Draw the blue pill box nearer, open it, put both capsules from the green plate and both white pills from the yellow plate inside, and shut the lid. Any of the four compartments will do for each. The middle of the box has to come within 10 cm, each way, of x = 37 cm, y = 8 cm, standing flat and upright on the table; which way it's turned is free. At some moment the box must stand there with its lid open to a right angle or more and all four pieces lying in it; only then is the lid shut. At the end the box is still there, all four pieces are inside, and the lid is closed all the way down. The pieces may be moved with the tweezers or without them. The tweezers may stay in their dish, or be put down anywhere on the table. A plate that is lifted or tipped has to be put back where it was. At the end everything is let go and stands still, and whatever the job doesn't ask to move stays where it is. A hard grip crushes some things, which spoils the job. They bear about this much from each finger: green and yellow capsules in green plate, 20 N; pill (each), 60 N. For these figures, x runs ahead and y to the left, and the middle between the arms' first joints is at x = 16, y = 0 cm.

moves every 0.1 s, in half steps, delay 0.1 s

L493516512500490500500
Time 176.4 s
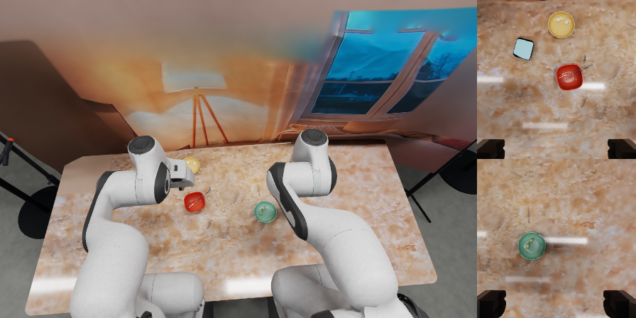C560 R548734357499600498600501508078e555645245 L437730354501600501600499508079e443646238

L485532521500478500500
L478552535502470500500
L478556541502468502500
L489534525502482502500
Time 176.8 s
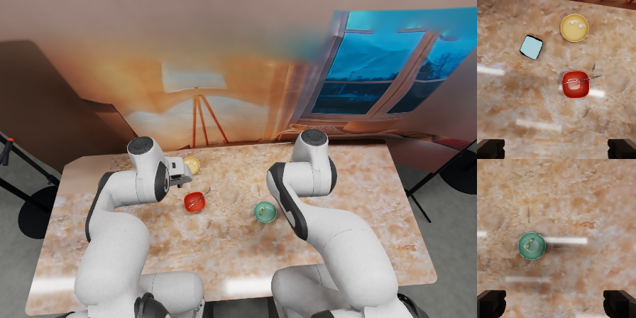C560 R548734357499600498600501508078e555645245 L433738358501600502597499525079e444643246

L489532525502480502500
L480538531502468500500
L482540527500478500500
L484542531500480500500
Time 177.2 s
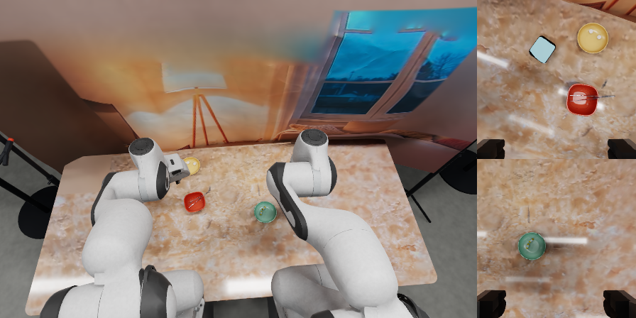C560 R548734357499600498600501508078e555645245 L430746363500600503591499542079e444640257

L484538533502470502500
L484538527500478502500
L484542531500480502500
L480540535502470502500
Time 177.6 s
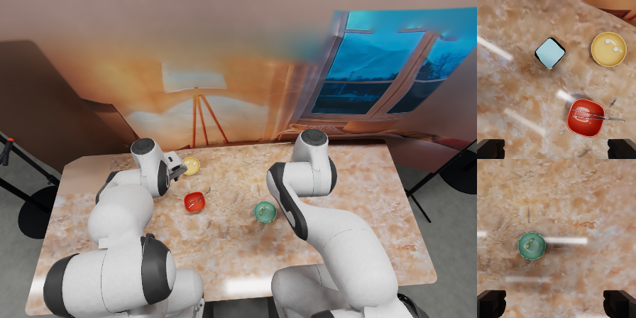C560 R548734357499600498600501508078e555645245 L426754369499600503582499558079e443639270

L482538527502478502500
L484542529502478502500
L482540533502470502500
L482536527500480502500
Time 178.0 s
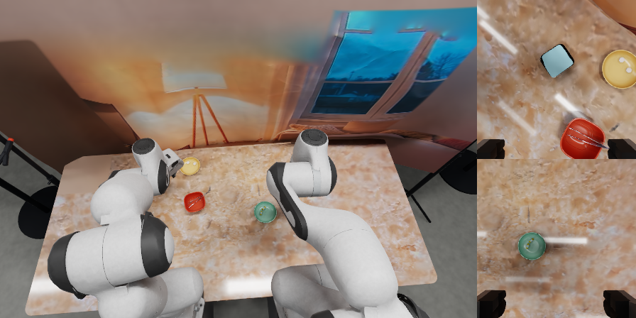C560 R548734357499600498600501508078e555645245 L424761374498600504571499571079e441640280

L484542531500480502500
L482540533502468502500
L482538527500478502500
L482544529500480502500
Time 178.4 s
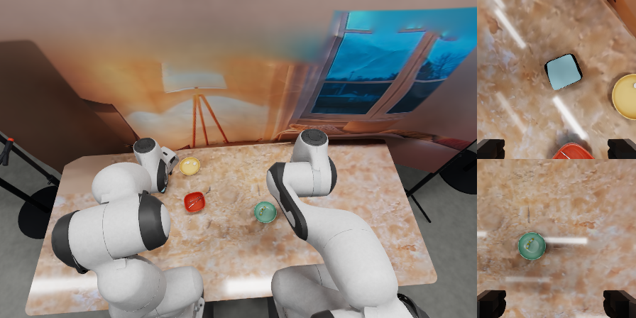C560 R548734357499600498600501508078e555645245 L419769379496600503554499584079e437642292

L480540533502470502500
L484536527500478502500
L486544529500480502500
L482542533500472502500
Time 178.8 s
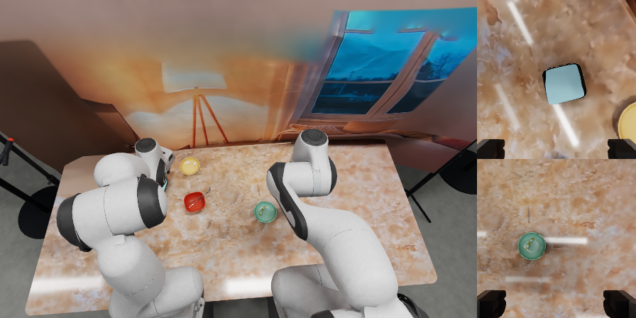C560 R548734357499600498600501508078e555645245 L416779386494600502538500593079e433647305

L483538525500480502500
L489544519500488500500
L493538514502488502500
L493546516500488502500
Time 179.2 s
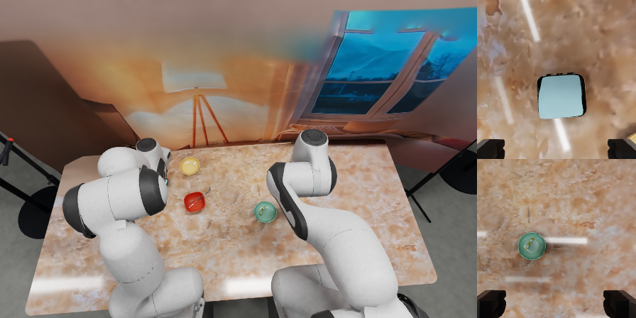C560 R548734357499600498600501508078e555645245 L413786390494600501525500597079e431651312

L497542514500494500500
L498528508
L498522502502498500500
L498520502
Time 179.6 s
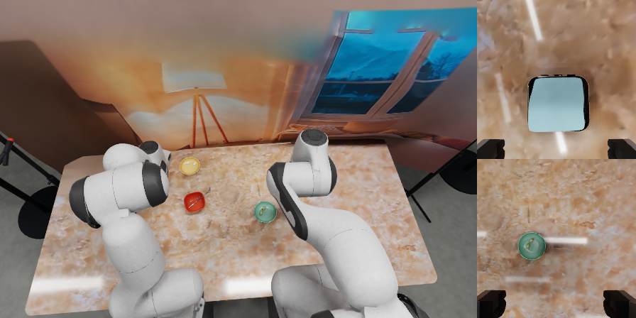C560 R548734357499600498600501508078e555645245 L412794392493600501520501598079e430656319

L500518504
L500512504
L500512504
L500514502
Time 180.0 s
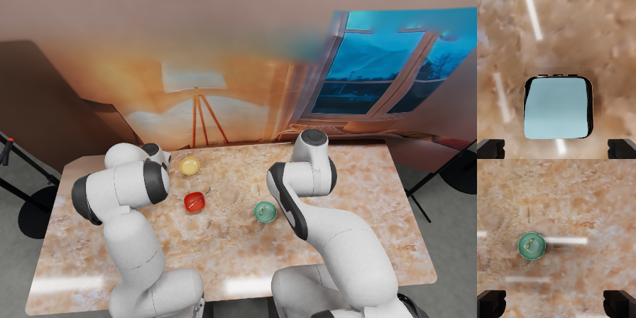C560 R548734357499600498600501508078e555645245 L412797392493600501519500598079e430658321

L500518502
L500512502
L500504502
hold
